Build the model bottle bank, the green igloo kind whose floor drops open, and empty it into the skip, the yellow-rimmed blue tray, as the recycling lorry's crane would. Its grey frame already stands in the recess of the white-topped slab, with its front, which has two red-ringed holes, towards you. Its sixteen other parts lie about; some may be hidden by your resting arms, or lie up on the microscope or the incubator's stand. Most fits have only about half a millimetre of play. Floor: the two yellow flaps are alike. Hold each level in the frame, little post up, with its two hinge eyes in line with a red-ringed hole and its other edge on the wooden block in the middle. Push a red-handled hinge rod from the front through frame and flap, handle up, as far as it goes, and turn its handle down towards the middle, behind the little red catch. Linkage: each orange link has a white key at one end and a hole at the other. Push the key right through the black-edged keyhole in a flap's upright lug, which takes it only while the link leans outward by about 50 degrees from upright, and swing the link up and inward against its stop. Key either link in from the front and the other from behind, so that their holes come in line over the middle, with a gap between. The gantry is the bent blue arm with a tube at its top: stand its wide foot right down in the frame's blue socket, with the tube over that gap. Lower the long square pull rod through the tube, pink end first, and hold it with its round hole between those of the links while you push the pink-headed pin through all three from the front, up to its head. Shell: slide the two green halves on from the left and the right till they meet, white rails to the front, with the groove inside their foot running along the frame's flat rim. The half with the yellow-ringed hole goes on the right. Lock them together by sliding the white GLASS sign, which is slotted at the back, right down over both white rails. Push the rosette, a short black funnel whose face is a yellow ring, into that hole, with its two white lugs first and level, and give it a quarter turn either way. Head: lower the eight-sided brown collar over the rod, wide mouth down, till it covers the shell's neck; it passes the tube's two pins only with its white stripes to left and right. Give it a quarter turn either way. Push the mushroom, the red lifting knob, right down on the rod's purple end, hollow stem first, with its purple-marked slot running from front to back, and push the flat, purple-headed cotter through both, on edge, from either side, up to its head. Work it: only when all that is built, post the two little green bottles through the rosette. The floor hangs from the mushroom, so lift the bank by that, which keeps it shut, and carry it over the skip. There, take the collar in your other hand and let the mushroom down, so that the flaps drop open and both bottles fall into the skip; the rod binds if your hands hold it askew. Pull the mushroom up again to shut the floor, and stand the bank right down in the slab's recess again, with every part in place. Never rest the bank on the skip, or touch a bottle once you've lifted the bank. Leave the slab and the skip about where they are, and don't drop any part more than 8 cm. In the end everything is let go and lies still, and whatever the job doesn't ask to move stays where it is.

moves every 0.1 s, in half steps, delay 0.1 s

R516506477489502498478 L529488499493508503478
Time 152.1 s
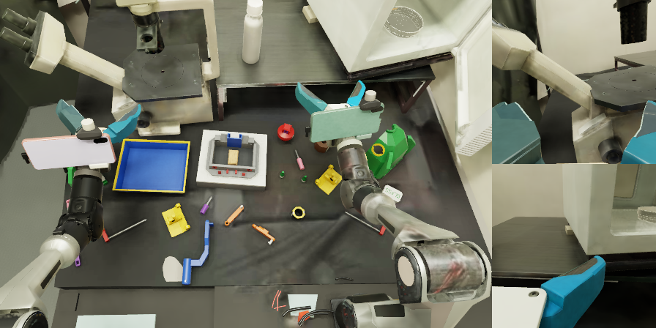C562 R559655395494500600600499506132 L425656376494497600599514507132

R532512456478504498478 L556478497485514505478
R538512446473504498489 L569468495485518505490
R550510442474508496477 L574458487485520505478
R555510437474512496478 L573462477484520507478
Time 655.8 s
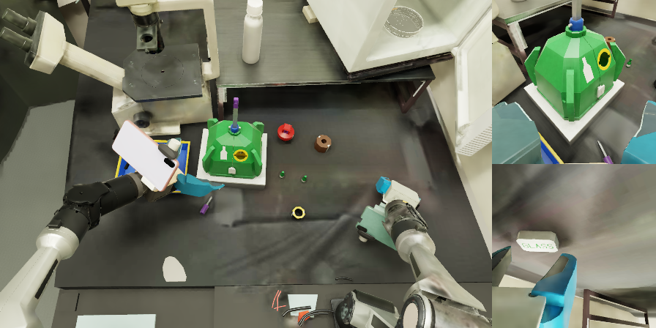C562 R613705344534576555415501552058 L485678350566546560567500426025

R500516500
R500514500
R501512498
R502510497
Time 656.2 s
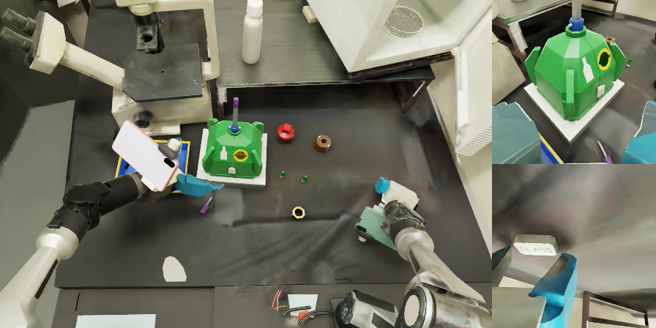C562 R613706345534576555414501552058 L485678350566546560567500426025

R500508496
R501508494
R501508494
R501508494
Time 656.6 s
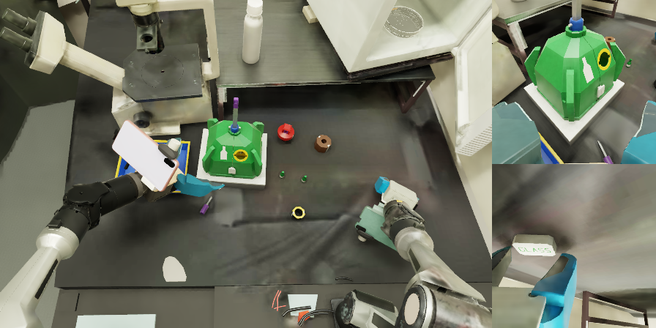C562 R613706345534576555414501551058 L485678350566546560567500426025

R503508495
R503508495
R503508495
R503506495
R501506494
R501506494
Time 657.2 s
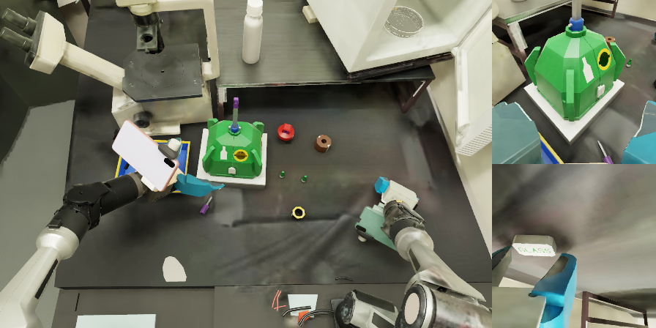C562 R613706345534576555414501551058 L485678350566546560567500426025

R503506495
R503506495
R503506495
R503506495
R503506495
R503506495
R503506495497500498494
R503506495498500499494
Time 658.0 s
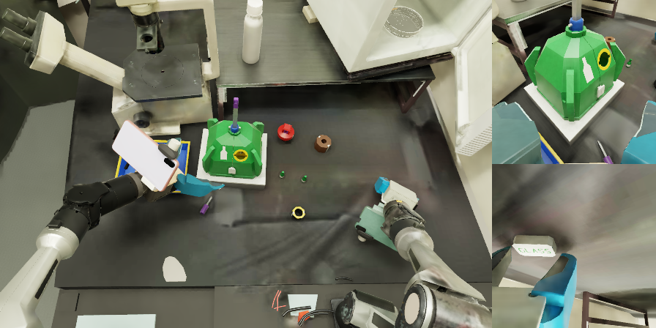C562 R613706345534576555414501552057 L485678350566546560567500426025

R502504497498500499488
R502504497498500499488
R502504497498502499488
R502504497498502499488
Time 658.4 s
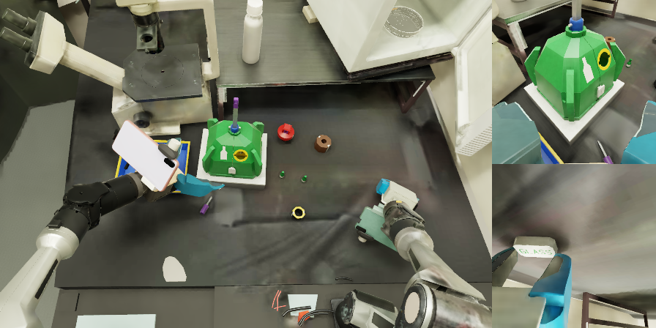C562 R613707345534576555414502551044 L485678350566546560567500426025

R499504497498500499488
R499504497498500499494
R499504497498500499494
R499504497499500502494
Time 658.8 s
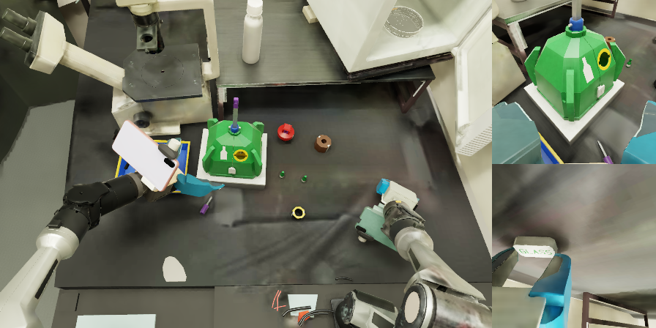C562 R614707345534576555414502551043 L485678350566546560567500426025

R499504497497500501504
R498504499
R500502496
R499504497
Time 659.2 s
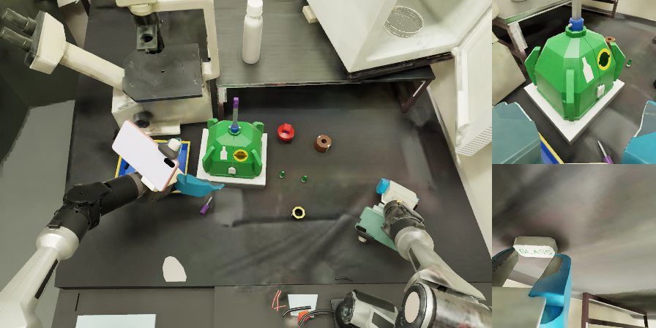C562 R613707345534577555414502551043 L485678350566546560567500426025

hold
R499504497
R499504497
R499504497
R499504497
R499504497
R499504497
R499504497
R499500497 L480466483505508510500
R499498497 L460432466512518519500
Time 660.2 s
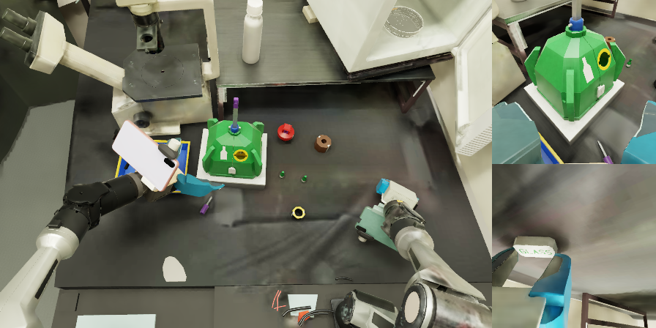C562 R613707345534577555414502551043 L484678349566547559567501426025

R498486499 L429430459511518532500
R498476499 L410444456508512540500
R488460504499490490500 L389478462502502546500
R478446512500478481500 L377498467498496548500
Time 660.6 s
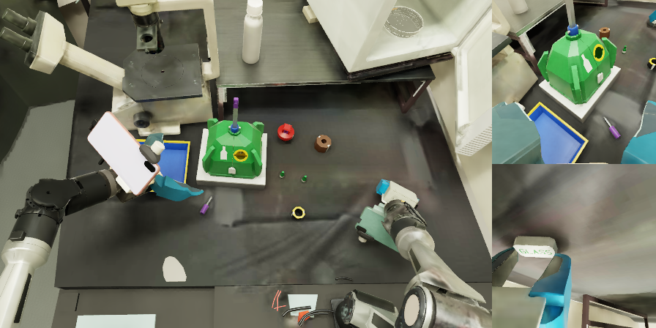C562 R613706344534578553414502551043 L473668343562554557559515421025

R456428518496462469500 L369510476495492546500
R437418522492448460500 L365514483495488546500
R417414517487438452500 L362514488494486544500
R405418510484430446500 L359514489494484544500
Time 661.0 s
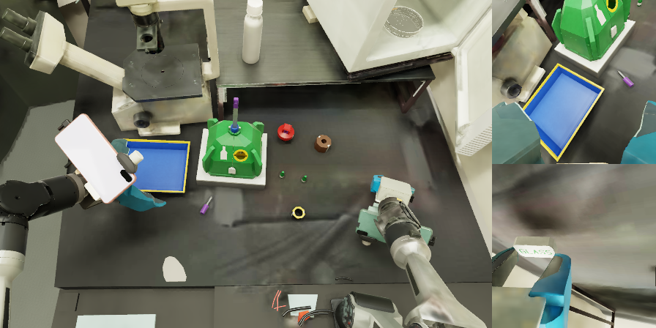C562 R605697346534575557407519530043 L452670338544570556556527422025

R401428498482426445500 L359514489494486544500
R400438490481426446500 L359514489494486544500
R402450484481424446500 L357512487496488545500
R402458480481424446500 L356510489495490546500
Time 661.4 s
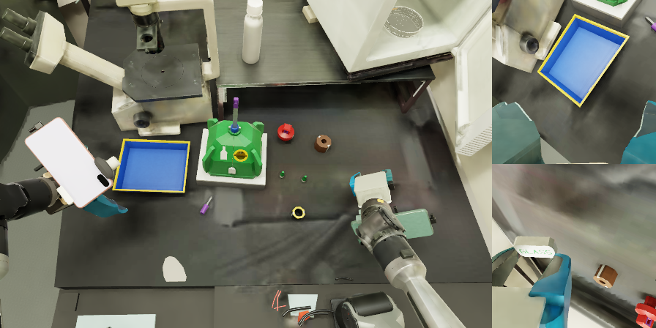C562 R588687346529572563413548486043 L430674334522581555555536425025

R406466477481424446500 L356508486495494546500
R410470475483426447500 L355504488494496548500
R414474473483426447500 L355502484493498550500
R415478471483426447500 L354498481493500550500
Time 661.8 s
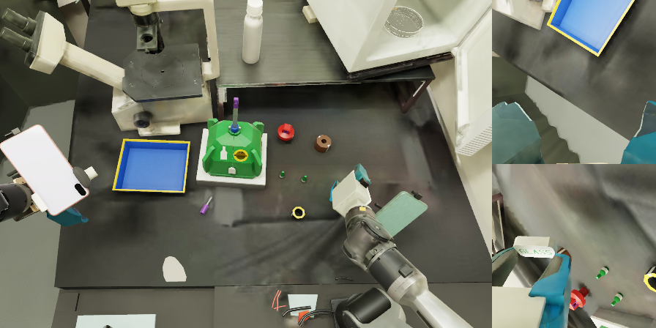C562 R572683342521572566447565447043 L408677329500586551548544424025

R417480470486424447500 L361486473492504551500
R420482470487424445500 L367476468492506551500
R421482472490426444500 L379458456492506551500
R420482474490426444500 L386442444492506551500
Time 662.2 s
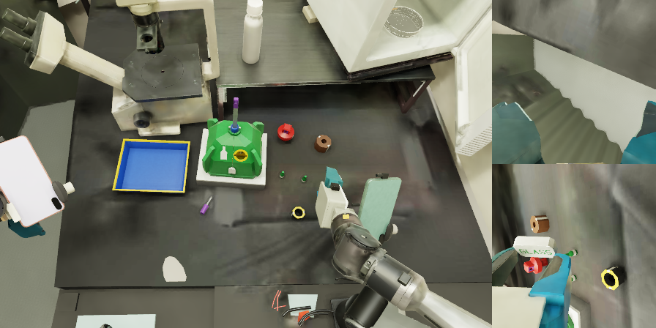C562 R557681337513573567497568427043 L388677322479587545535549420025

R419482476491426443500 L421448463496506537500
R418484478492426441500 L456462487500504523500
R411486481493426439500 L478474505503502514500
R407486483496426439500 L485480512505502508500
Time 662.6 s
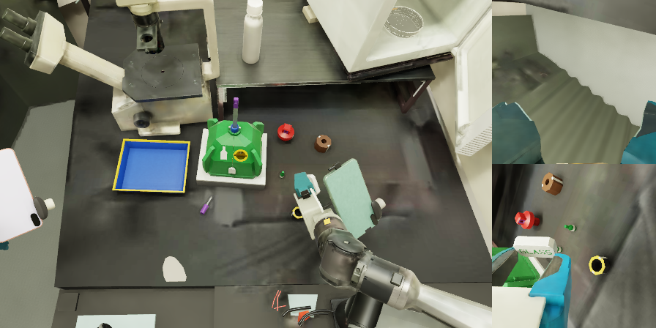C562 R543678333507573568548557434043 L377672315466585541526550418025

R396486490498426438500 L489482514505502508500
R389486497498426438500 L491482515505502508500
R380486516502432440500 L489482514505502508500
R374490528503434441500 L489482514506502506500
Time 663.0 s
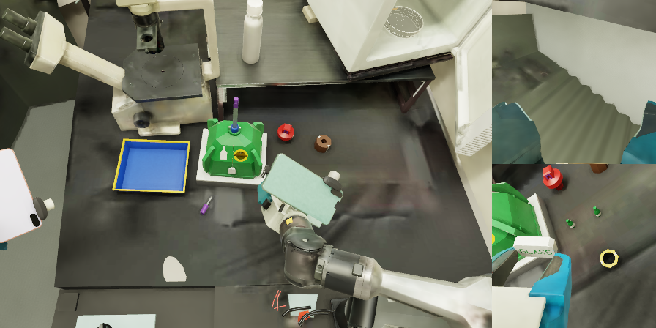C562 R525678331504574567587531461043 L377672315466585541526550418025

R383498541504446451500 L491482515506502506500
R395502548504456463500 L491482515506502506500
R421502545504468474500 L489482514506502506500
R442502542503478483500 L489482514506502506500
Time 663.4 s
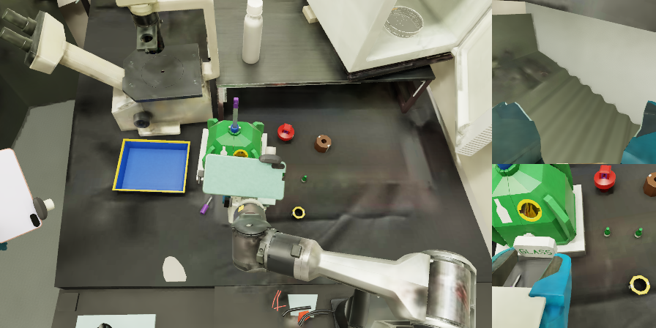C562 R507680337503573568599505489043 L377672315466584541525550417025

R467502534504488490500 L489482514506502506500
R487502529505496496500 L491482515506502506500
R495504527 L491482515506502506500
R496504526 L492484514504502505500
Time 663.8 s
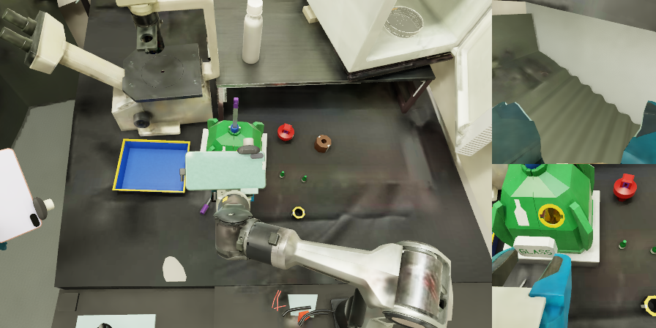C562 R501682341503572569600499496043 L377672315465584541525551418025

R497500520 L491484511504502505500
R497498512 L491484511504502505500
R499498509 L491488511504502505500
R500498507 L493488512504502505500
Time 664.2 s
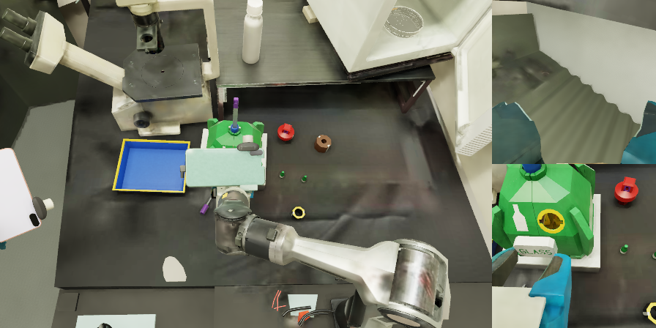C562 R501683343503572569600499496043 L377672315465584542524551418025

R500496507 L493486512504502505500
R501496506 L494488510
R501496506 L492488509
R501496506 L492488509
R501496506 L492488509
R501496506 L494488510
R501496506 L494488510
R501496506 L493490507
R500498504 L493490507
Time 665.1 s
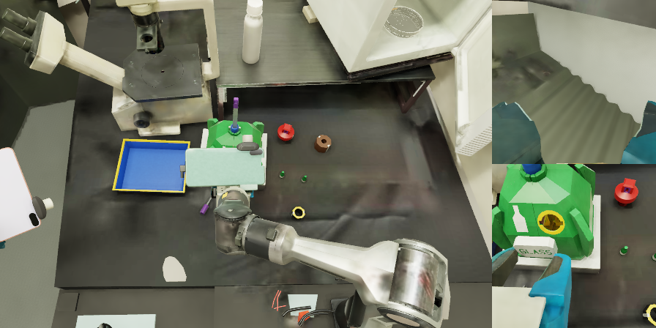C562 R501683344503572570600499496043 L376671316465584542524552418025

L495490509
L496490507
L494490506
L494490506
L496490507
L496490507
L496490507
L496490507
L494490506
R501500503 L494492506
R500502507 L494490506
R499504509 L496490507
R498506511 L496490507
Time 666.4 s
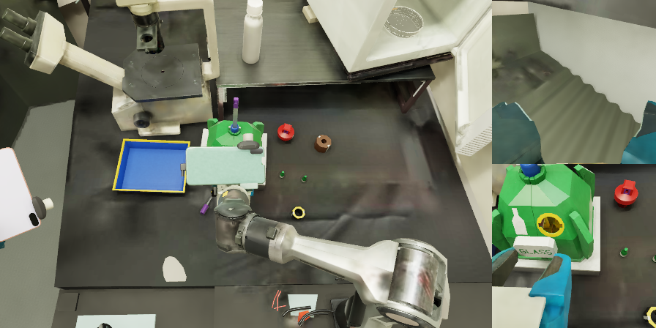C562 R501683345503571570600500496043 L376671316465583542524552418025

R499506509 L496490507
R499504506 L494492506
R498504503 L494490506
R499506502 L494490506
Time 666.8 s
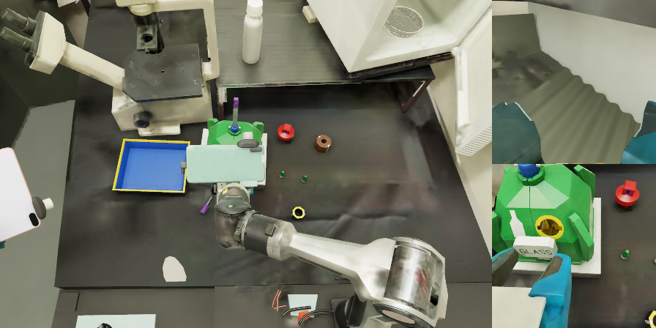C562 R501684346503571570600500496043 L376671316465583542524552418025

R502506501 L496490507
R502508501 L496490507
R503506499 L496490507
R503504499 L496492507
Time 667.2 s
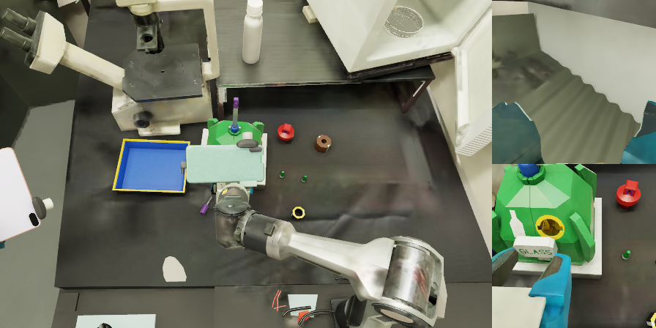C562 R501684346503571570600500496043 L376671316465583542524552418025

L496490507
L496492507
L496492507
L494492506
L495492504
L495494504
L497494505
L497494505
L497494505
L497494505
L497494505
L497494505
L497494505
R500502500 L497494505
R500502500501498498500 L497494505
R500504500 L498496503
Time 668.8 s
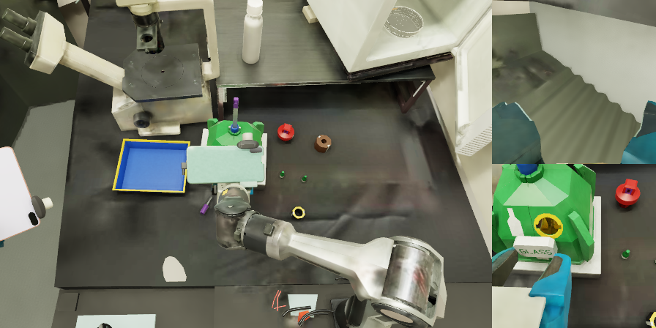C562 R501685346503571570600499496043 L376670316464583543523553418025

R500504500
R497504501
R497506501
R497506501
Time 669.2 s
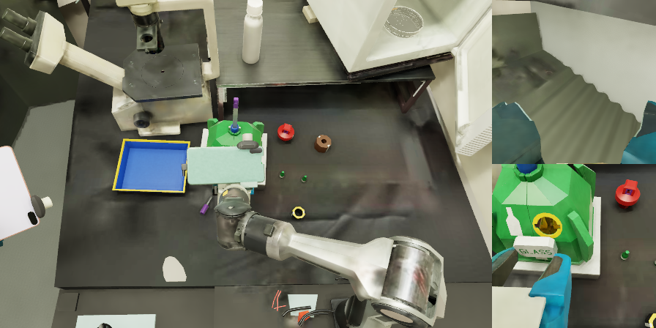C562 R501686347503571570600499497043 L376670317464583543523553418025

R499508502
R499508502
R499508502
R500510500
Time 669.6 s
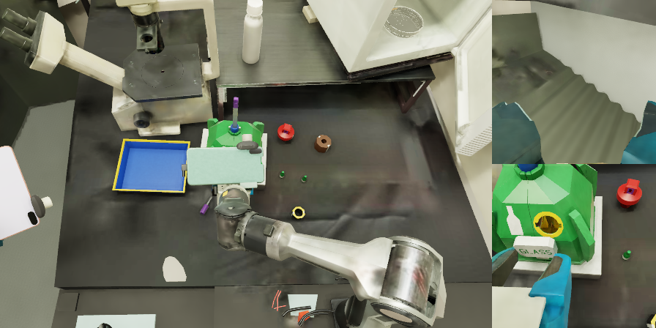C562 R501686347502571570600499497043 L376670317464583543523553418025

R502510501
R501510503
R499510502
R501506503
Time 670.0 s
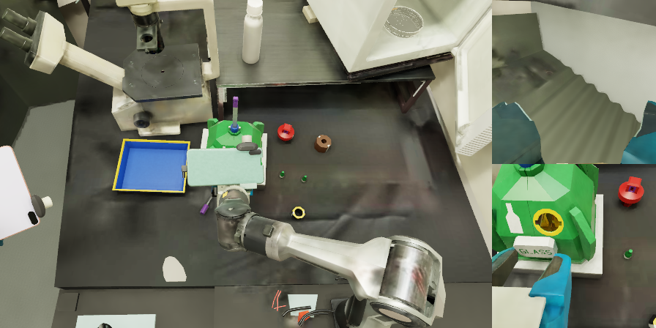C562 R501687346502571570600499498043 L376670317464582543523553418025

R501504503
R501504503
R501504503
R501504503
R501504503
R501504503
hold
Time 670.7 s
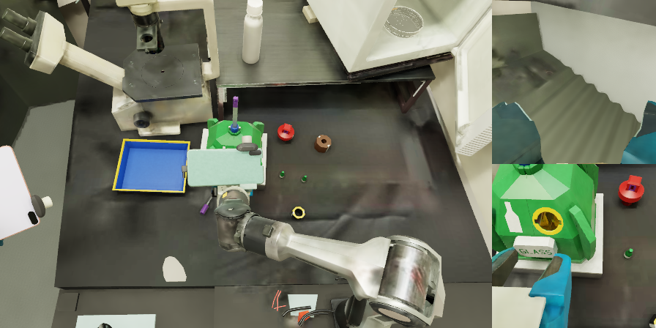C562 R501688346502571570600500498043 L376670317464582543523553418025

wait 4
R502504501497500501500
R500508500493500500500
R500512500493500500500
R503512499
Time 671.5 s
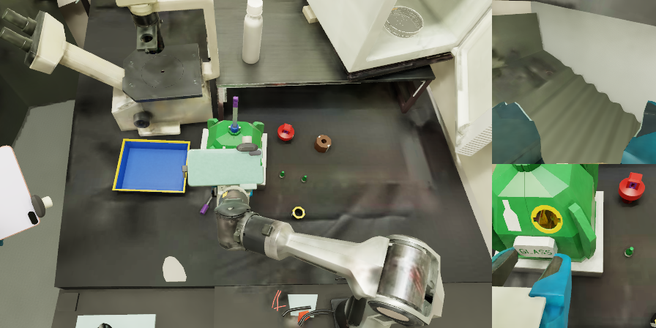C562 R501689346502572569600500497043 L376670317464582543523553418025

R500510500
R500512500
R503516499
R503518499
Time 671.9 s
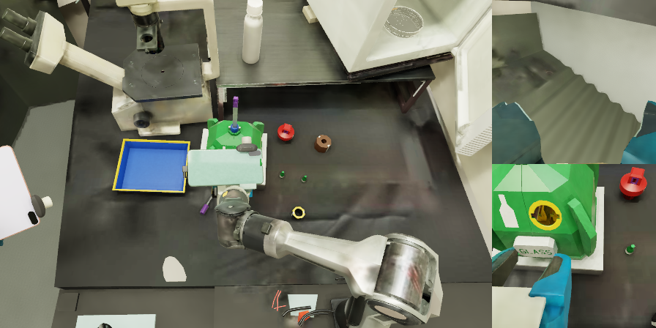C562 R501691346502573568600499498043 L376670317464582543523553418025

R502510501
R502504501
R502504501
R502504501
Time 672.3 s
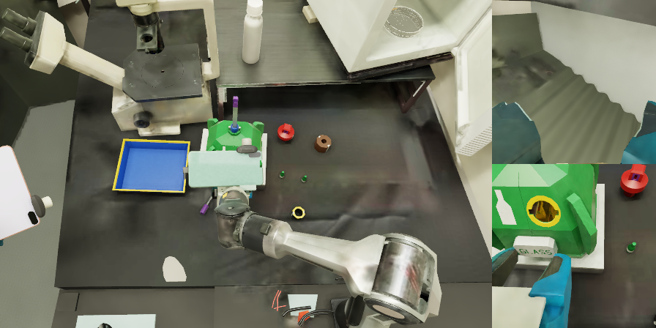C562 R501692346502573568600500497043 L376670317464582543523553418025

R503506499
R502504501
R503504499
R502504501
R502504501
R503504499
R503504499
R503504499
R502504501
R502504501498500499514
R503504499498500499508
hold
R497500493
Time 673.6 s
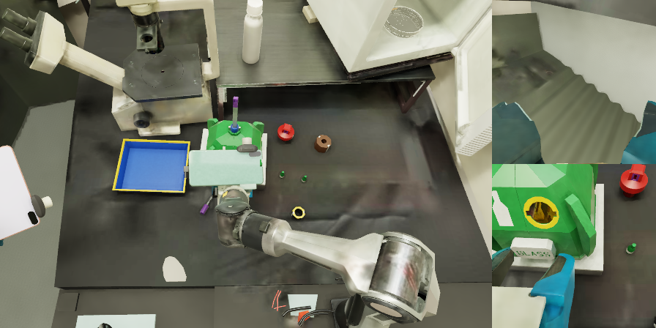C562 R501693347502573568600500497052 L376670317464582543523553418025

R497498493
R497498493
R497498493
R497496493
R497492493
R497488493
R496486495
R496486495
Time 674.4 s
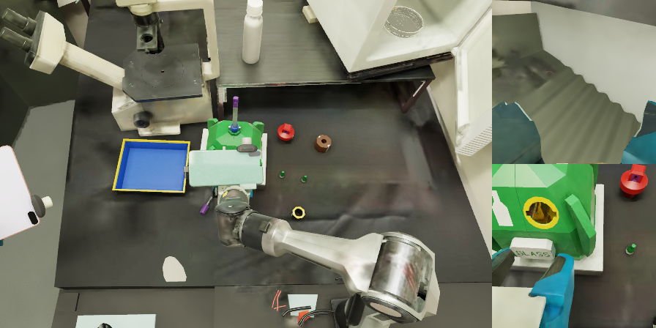C562 R501693347503573568600499498051 L376670317464582543523553418025

R496486495
R499488494
R499488494
R500488496
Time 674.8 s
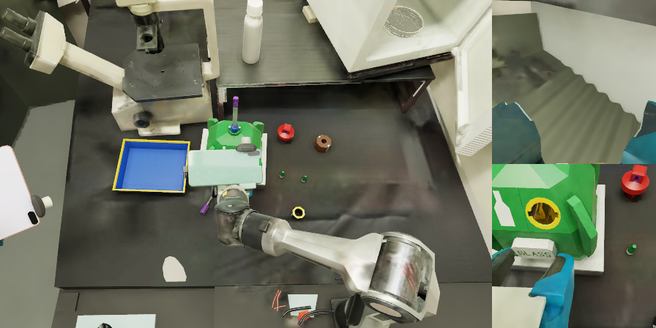C562 R501693347502574568600499498051 L376670317464582543523553418025

R500488496
R499488497
R499488497
R499488497
R500490496
R499490497
R499490497
R499492497
R499492497
R499492497
R499492497
R499492497
R499492497
R499494497
R499496497
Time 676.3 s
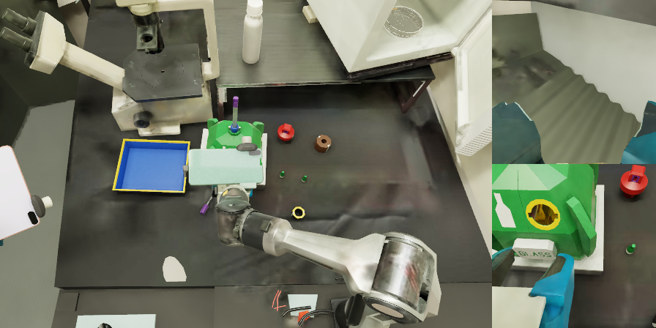C562 R501692347502574568600499497051 L376670317464582543523553418025

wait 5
R497494493
R497490489
R498480480
R497470470
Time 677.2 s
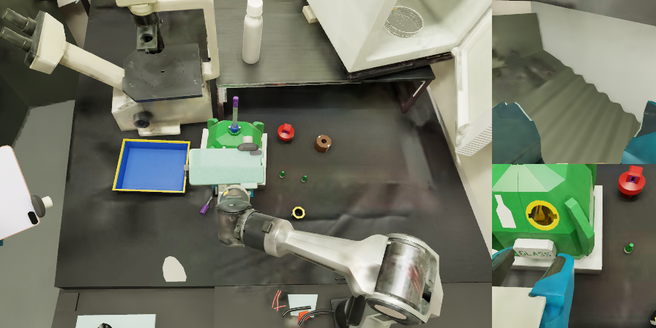C562 R501690346503574568600500497051 L376670317464582543523553418025

R497476477
R498488487
R498498496
hold
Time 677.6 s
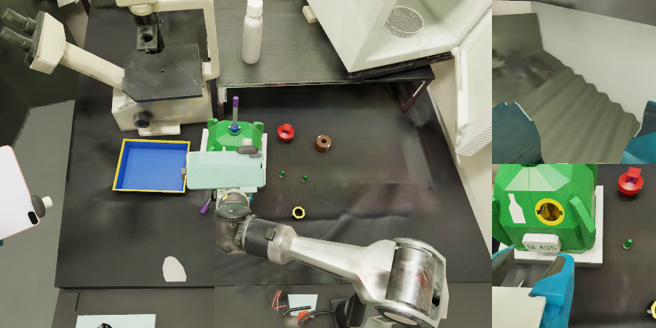C562 R501687343502574568600500497051 L376670317464582543523553418025

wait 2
R514498485497508505500
R529496471494514510500
R555492452489530521500
R574496437484544530500
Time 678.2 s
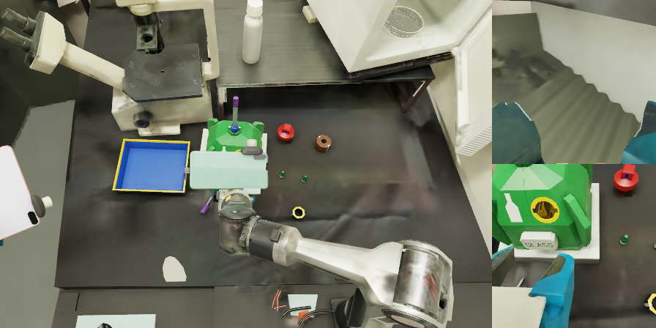C562 R503685340502575566600504493051 L376670317464582543523553418025

R587500434482560541494
R592504434478572547494
R584508444480578551495
R575510454480582551500
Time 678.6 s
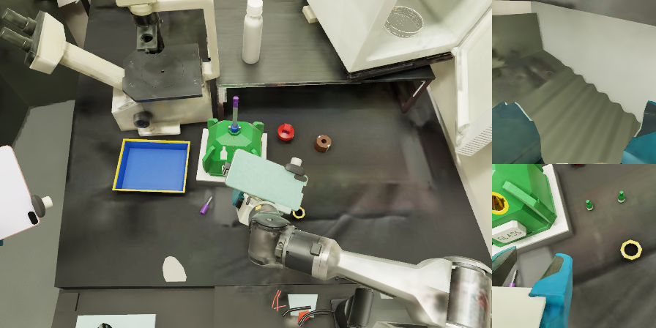C562 R516683330504581558589523461046 L376670317464582543523553418025

R568512469484584549500
R561514477485586547500
R553516483486586545500
R547518489486588545500
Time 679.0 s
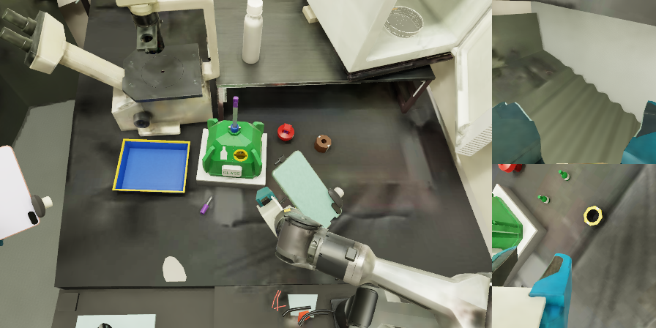C562 R527684325505587548553539425044 L376670317464582543523553418025

R544520494487588544500
R540520496487590544500
R535522500487590541500
R531524503488590539500
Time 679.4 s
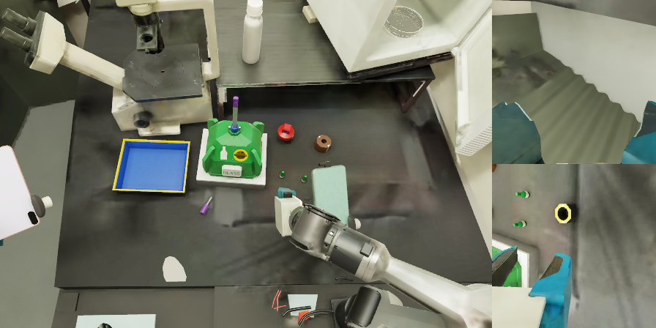C562 R534686323505592539501539408044 L376670317464582543523553418025

R530526504489592538500
R528528508490592536500
R523532512488592535500
R520536513486592534500
